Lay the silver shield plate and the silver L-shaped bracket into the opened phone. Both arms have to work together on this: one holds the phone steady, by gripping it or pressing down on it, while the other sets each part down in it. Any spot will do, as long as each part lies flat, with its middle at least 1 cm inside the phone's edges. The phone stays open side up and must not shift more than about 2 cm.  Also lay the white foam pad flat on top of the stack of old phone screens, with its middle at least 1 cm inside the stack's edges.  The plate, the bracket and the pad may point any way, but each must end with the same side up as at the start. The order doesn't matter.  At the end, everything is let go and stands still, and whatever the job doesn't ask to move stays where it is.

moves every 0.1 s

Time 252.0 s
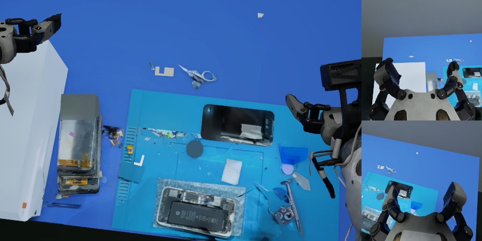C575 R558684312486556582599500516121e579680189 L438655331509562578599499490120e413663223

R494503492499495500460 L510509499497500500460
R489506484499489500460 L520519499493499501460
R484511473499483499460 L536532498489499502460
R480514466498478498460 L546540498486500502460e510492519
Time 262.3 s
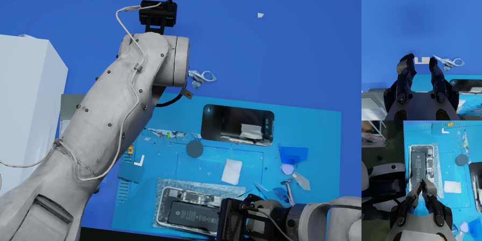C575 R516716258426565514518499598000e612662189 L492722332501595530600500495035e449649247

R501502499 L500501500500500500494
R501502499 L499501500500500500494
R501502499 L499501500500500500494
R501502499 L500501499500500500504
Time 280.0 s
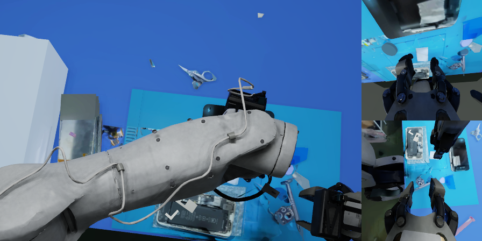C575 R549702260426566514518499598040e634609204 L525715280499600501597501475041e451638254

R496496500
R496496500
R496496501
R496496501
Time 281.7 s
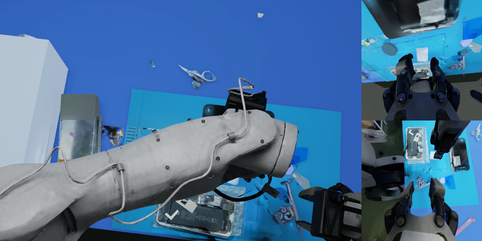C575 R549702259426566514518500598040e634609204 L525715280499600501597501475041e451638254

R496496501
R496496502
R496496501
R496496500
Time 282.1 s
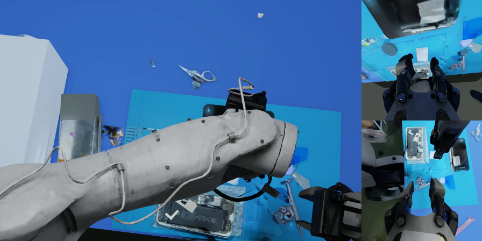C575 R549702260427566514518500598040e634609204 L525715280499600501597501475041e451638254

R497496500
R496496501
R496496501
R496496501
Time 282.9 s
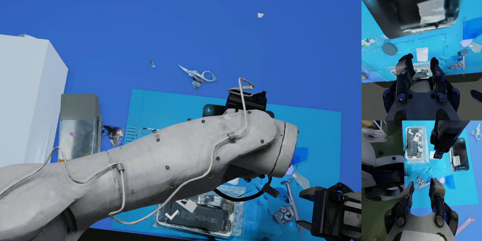C575 R549702260427566514518499598040e634609204 L525715280499600501597501475041e451639253

R496496501
R496497500
R496497500
R496497500
R496496501
R496496501 L500507500500498500500
R496496500 L501514500500496500500
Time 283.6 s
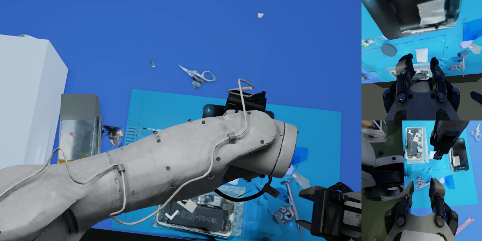C575 R549702260427566514518499598040e634609204 L525717280499600501597501477041e452639253

R496497500 L500514499
R496496500 L499510499
R496496501 L499508500
R496496501 L499507500
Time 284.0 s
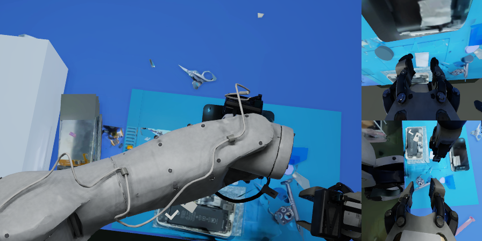C575 R549702260426566514518499598040e634609204 L525721280499600501598501479041e453641252

R496496501 L500504500500500500494e500497502
R497497500 L499503500500500500494e500496502
R497497500 L497503499500500501488
R497496501 L497503499500500501488
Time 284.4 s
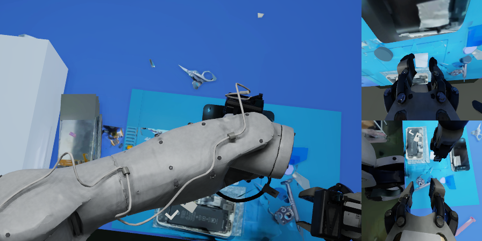C575 R549702259426566514518500598040e634609204 L526721280500600501598501479032e453641252

R497496501 L497503498499500501488
R496496501 L498503498499500501488
R496496501 L498503498499500501494
R496496501 L497503498499500500494
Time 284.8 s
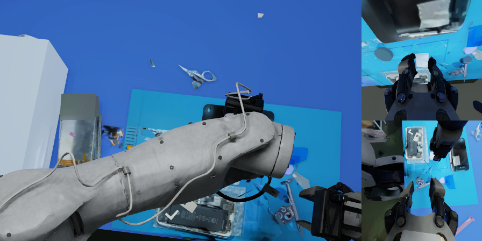C575 R550702260427566514518499598040e634609204 L526721280500600501598501479030e453640252

R496496500 L497494499500501500494
R496496500 L496485499500501501504
R496497500 L495479501500503500500
R497497501 L492480503500505500500
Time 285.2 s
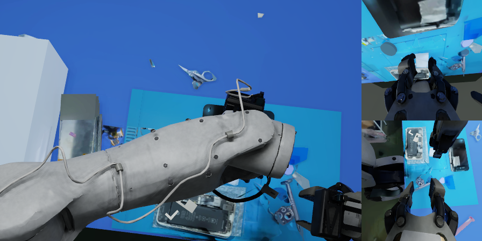C575 R549701260426566514518499598040e634609204 L524715279500600501597501476030e450638254

R497497500 L494489503500503500500
R497498500 L498497501
R497498500 Le500495502
R497497500 Le500495502
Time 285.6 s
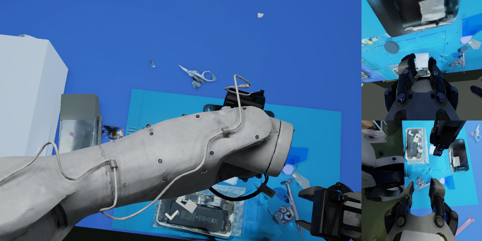C575 R549702260426566514518499598040e634610204 L524713279500600500597500474030e449635255

R498498500 L497500502
R497497500 L498500501
R497497501
R497497501
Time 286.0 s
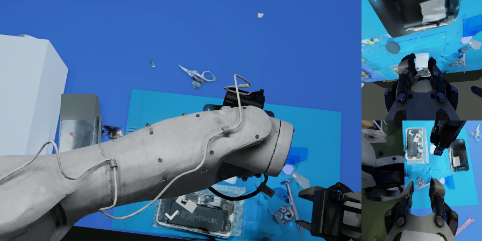C575 R549701260426566514518499598040e634609204 L523713280500600501597500474030e449635256

R497497500
R498498500
R498498500
R497497500
R497497500
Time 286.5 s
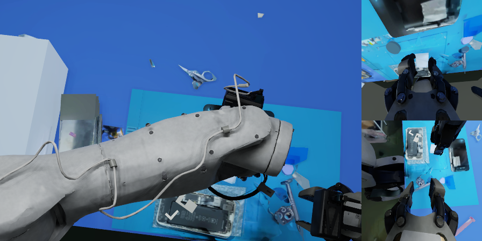C575 R549702260426566514518500598040e634609204 L523713280500600501597501474030e449635256

R497497501
R497497501
R497498500
R498498500
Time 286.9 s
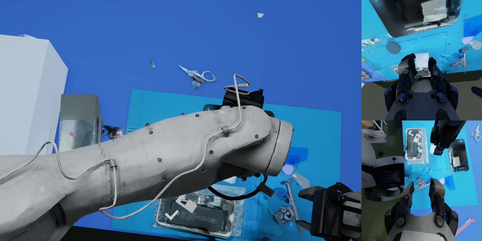C575 R549701260426566514518500598040e634610204 L523713280500600501597501474030e449635256

R498498500
R498498500
R498498500
R498497501
R498498501
R498498500
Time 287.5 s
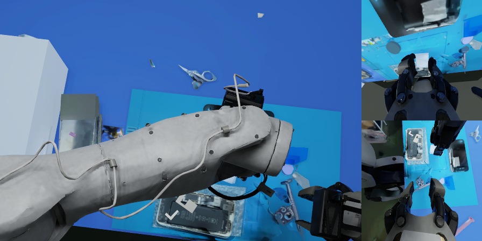C575 R549701260426566514518499598040e634610204 L523713280500600501597501474030e449635256

R498498500
R498498500
R498498500
R498498500
R498498500 L493496502500505500500
R498498500 L485492503500511500500
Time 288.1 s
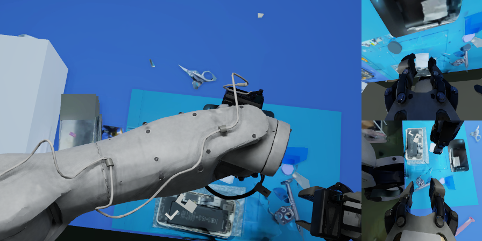C575 R549701260426566514518499598040e634609204 L521712280500600500595500469030e446633256

R498498500 L474487507501517500500
R498498500 L468483508501522500500
R498498500 L463484509501524501500e467471509
R498498500 L461486509501524501500e467469507
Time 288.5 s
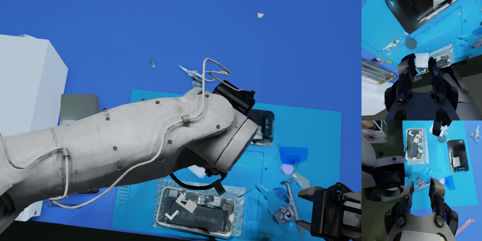C575 R549701260426566514518499598040e634609204 L508706282500600500580500440030e434625259

R498499500 L458490512501525501500
R498499500 L458493511501525500500
R499499500 L457495510501524500500
L458496509500524500500e469478495
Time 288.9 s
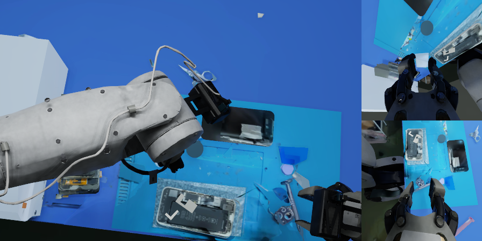C575 R549701260426566514518499598040e634610204 L490704286501600501552500415030e420618258

L458496509500524500500e471477494
L456496510501524501500
L455497510501524501500
L454497510500524500500
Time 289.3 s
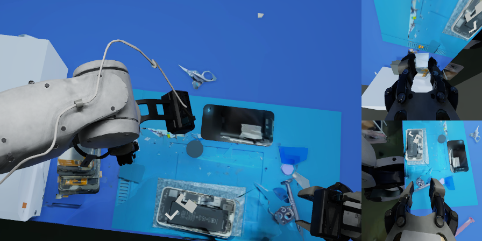C575 R549701260426566514518499598040e634610204 L472703289501600501518501402030e408611254

L450500511500519500500
L447503511500513500500
L459505507500506500500
L471505506
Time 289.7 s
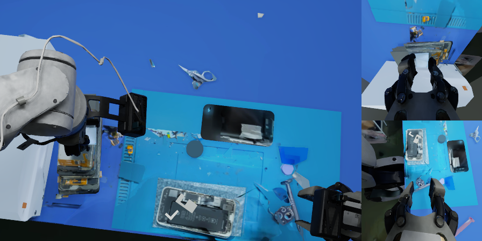C575 R549701260426566514518499598040e634609204 L454704293501600501501501400030e398609248

L487503503
L495502501
hold
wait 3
L501510500
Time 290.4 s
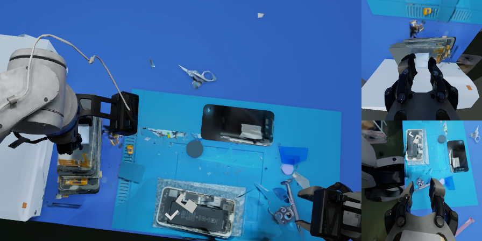C575 R549701260426565514518499598040e634609204 L451705294501600501501501400030e397609247

L501519500
L500518498
L499512498
L500505500500500500514
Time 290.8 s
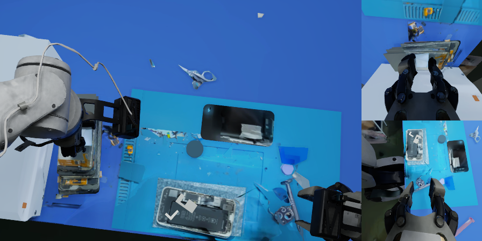C575 R549701260426565514518499598040e634609204 L451710294501600501501501400031e398612248

L500502500500500500512
L500501499500500500508
hold
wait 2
L500489499
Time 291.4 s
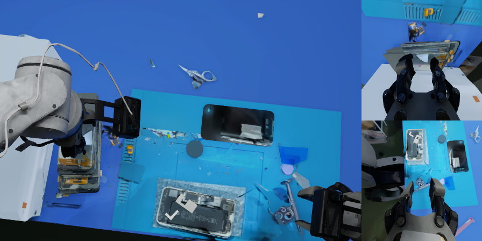C575 R549701260426565514518499598040e634609204 L451710293501600501501501400040e398611248

L500478499
L509467502
L519462502
L521468503
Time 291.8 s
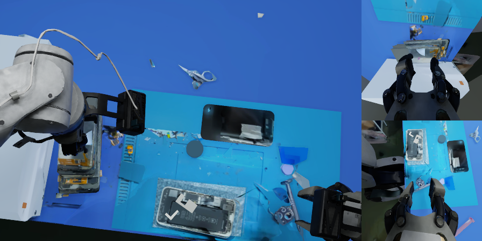C575 R549701260426565514518499598040e634609204 L455698293501600500502500400041e398606248

L519476503
L510487502
L505494502
L501498501
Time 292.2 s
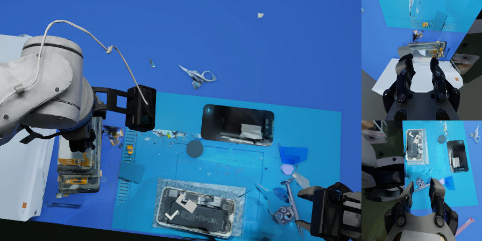C575 R549701260426565514518499598040e634609204 L459694293501600501501501400041e400604250

L501498501
L501498501
L501498501
hold
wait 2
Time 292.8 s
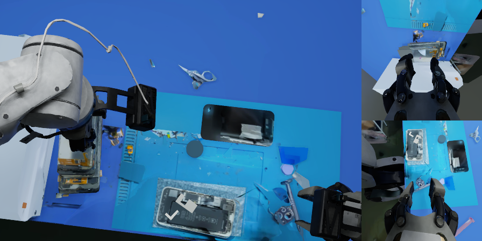C575 R549701260426565514518499598040e634609204 L459694293501600501501501400041e400604250

hold
hold
hold
hold
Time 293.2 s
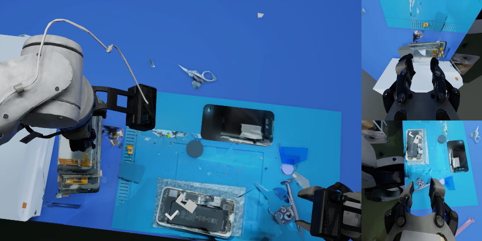C575 R549701260426565514518499598040e634609204 L459694293501600501501501400041e400604250

hold
hold
hold
hold
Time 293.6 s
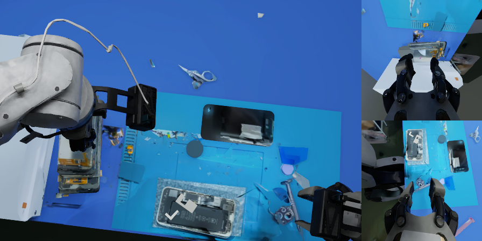C575 R549701260426565514518499598040e634609204 L459694293501600501501501400041e400604250

done
